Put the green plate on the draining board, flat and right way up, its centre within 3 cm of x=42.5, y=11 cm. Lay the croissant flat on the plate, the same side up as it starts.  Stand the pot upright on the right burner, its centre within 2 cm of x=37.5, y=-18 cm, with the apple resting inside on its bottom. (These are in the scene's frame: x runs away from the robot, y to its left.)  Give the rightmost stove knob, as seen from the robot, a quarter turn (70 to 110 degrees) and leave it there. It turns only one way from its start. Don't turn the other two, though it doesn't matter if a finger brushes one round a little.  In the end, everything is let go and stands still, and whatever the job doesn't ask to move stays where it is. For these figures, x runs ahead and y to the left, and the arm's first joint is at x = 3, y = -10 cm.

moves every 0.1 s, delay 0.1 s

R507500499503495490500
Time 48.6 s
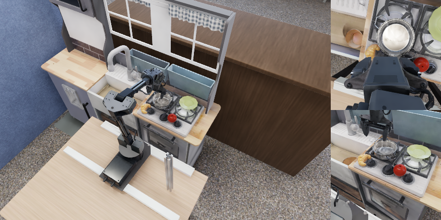C552 R489712440492599515405488529056

R514501498506491481500
R521501498508485473494
R525501496508481467494
R529501495507480466493
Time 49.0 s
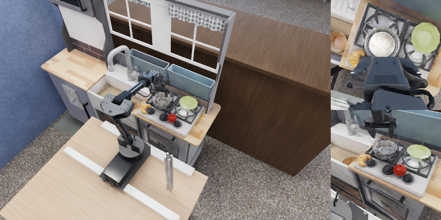C552 R497712441519595524402516515053

R531501494505479467500
R533509493501477469493
R534516492497476471495
R533524491494473475492
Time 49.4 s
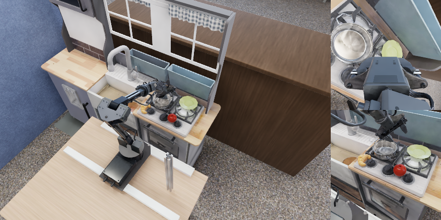C552 R510711441551575543422561486044

R532530492492470479494
R530536491492470487491
R518529491494482497494
R515532492494478499500
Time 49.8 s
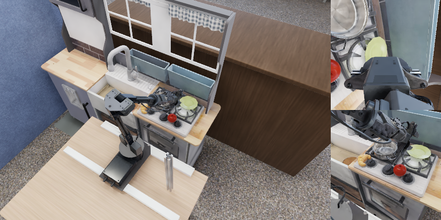C552 R521719440550563560457578454034

R513528495496476499500
R513527492496483502500
R508514495499491501500
R504507496
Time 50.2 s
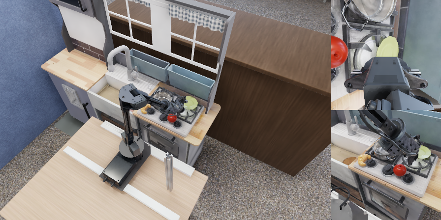C552 R525729439532566568473575440033

R501503498
R500502499
R501502498
R500502498
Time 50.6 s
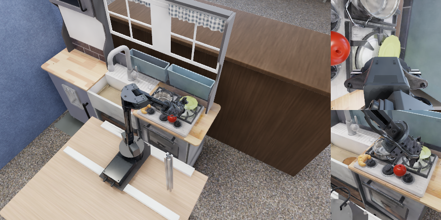C552 R525730439531566569474575439033

R500501498
hold
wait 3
R500512503
R500523507
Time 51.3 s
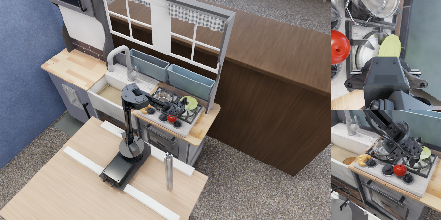C552 R526730439531566569475575440033

R500520509499501503500
R501508512
R504502512
R504501511
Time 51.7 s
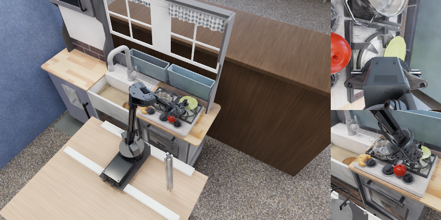C552 R527735442530566569473575440033

R501502507
R500501504
R500501502499500500468
R500501502499500500468
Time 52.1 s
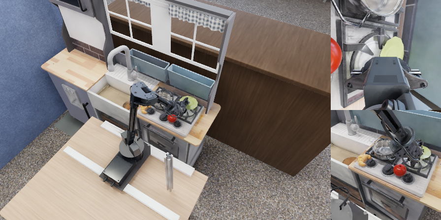C552 R528736444530566569473575440025

R499500501499500500483
R498503500
R496506498
R496505498
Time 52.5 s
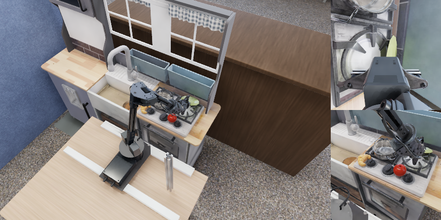C552 R530733445532563571474577443003

R497505498
R495494494508501496498
R494483490519501491498
R493484487521501492499
R499483488520503492499
R503488493512503495499
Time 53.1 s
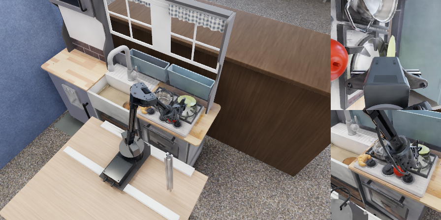C552 R525730442535545582484589458002

R504494496504502499499
R505495498503502499499
R503496498
R503495499
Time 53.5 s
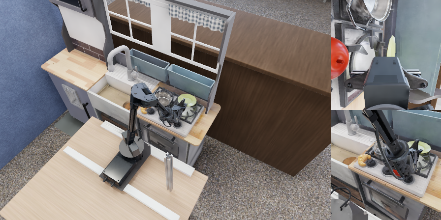C552 R525729441537539584486592464002

R504495499
R503496499
R502496500
R502497500
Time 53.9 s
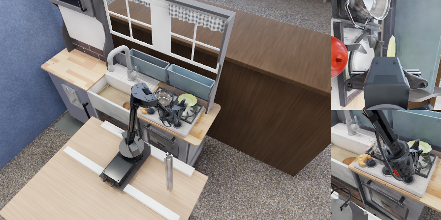C552 R526729441538538584485593465002

hold
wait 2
R490484506501499500499
R480469511501498499499
R461469520501497498499
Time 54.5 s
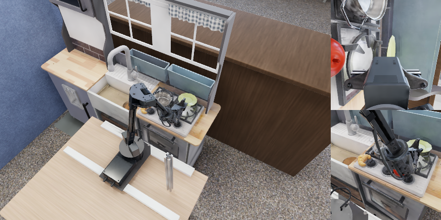C552 R525725441538537584485593466002

R445478527502496498499
R435491531501494499499
R433498531501494499499
R432500533501493499499
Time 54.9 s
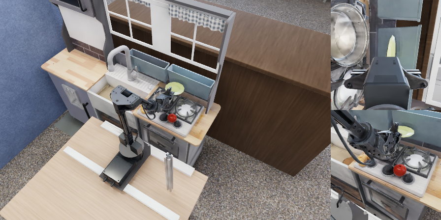C552 R506717452539533586487595470002

R431501534501493500499
R431501534502493500499
R430501534502493499499
R437516530502494499499
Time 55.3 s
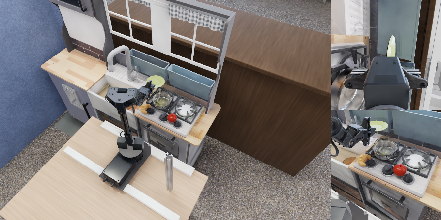C552 R482717464537531588489595471002

R441529527503494500499
R465547519500496500499
R486555514499497500499
R501547515498498500499
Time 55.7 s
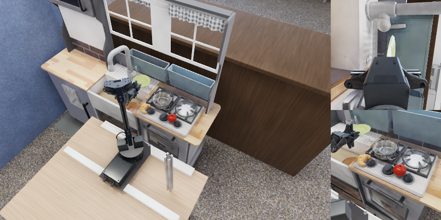C552 R465730473534527590490596475002

R506535519
R509521516
R506516512
R501508507500499500514
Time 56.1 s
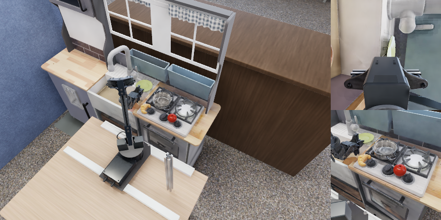C552 R467742479533529590491596473002

R499502505501499500511
R498501503500498501507
R498503503
R498503502
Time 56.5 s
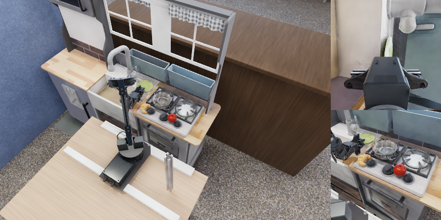C552 R468742480533526591492597475012

R498503502
R499503501
R499503501
R499503501
R499502501
R499503501
R499503501
R500503500
R500502501
R500503500
R499503500
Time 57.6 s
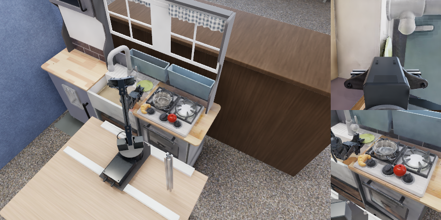C552 R467742480532526591492597476012

R500503500
R500503500
R499503500
R500503500
R495499486
R490495472
R492481471496500509500
R493468478494499518500
R505449489493502526505
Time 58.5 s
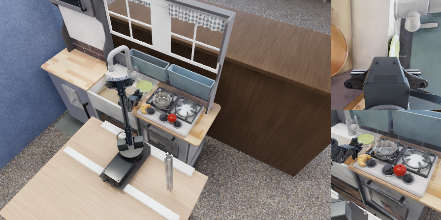C552 R465742472529537589483593467012

R515443494491504531505
R535451492488511529506
R547468488483514524500
R550485487478516520505
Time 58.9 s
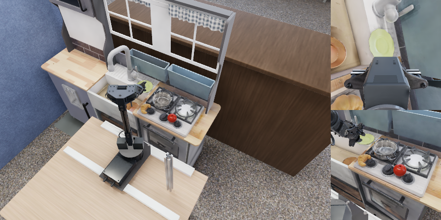C552 R473728467514566574442566452019

R550494487475517518500
R548497487473517516500
R545497487473516515500
R542502487471516514505
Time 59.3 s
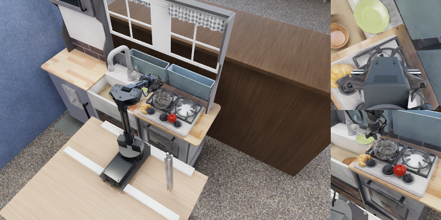C552 R492725460504591540417526450022

R541503488470516513505
R531508492474511511500
R524511495479508509500
R511507498489504505500
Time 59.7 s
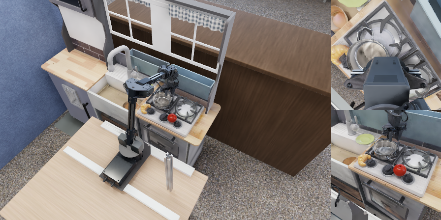C552 R506727455489599500407490464027

R503503501
R499498501
R499498501
R499498501
R499498501
R499498501
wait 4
R496511500
R492522500501499500500
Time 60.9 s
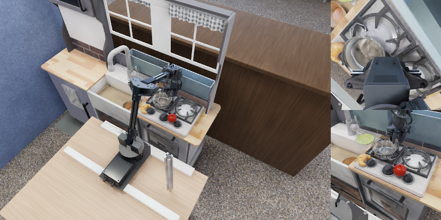C552 R508729455486599495407485468027

R492525499
R492524498
R495516499499499502474
R496508499499499502474
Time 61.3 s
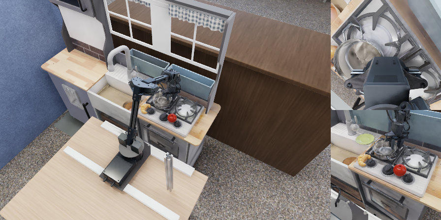C552 R507736454488599496406487467020

R497504500499499501487
R497503500
R498504500
R497504500
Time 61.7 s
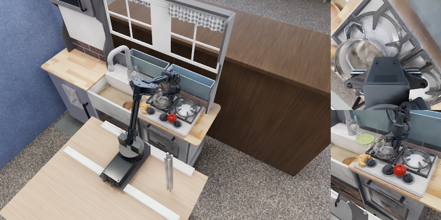C552 R507736454488599495407487467005

R499490501500500500496
R501478502501500499496
R501476501
R502477502
R503482502
R502489502
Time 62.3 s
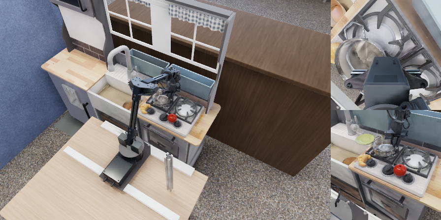C552 R506732454486599494407485466005

R501492501
R501493500
R502493501
R502493501
R501495500
